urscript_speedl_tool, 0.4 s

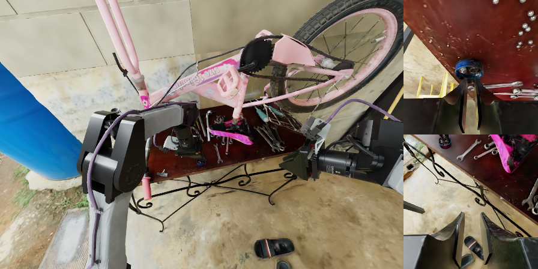R 226 407 264, -69 42 60, 65 0 76, 23. L -43 524 376, 8 100 -1, 10 0 100, 10. Camera 558, -5 72 70, 100 7 0

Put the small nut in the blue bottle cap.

speedl(in_tool([0.000, 0.000, 0.000, 0.00, 0.00, 0.00]), a=5) # right
rq_move(187) # right
speedl(in_tool([0.000, 0.001, 0.003, 0.01, 0.00, 0.00]), a=5) # left
rq_move(236) # left
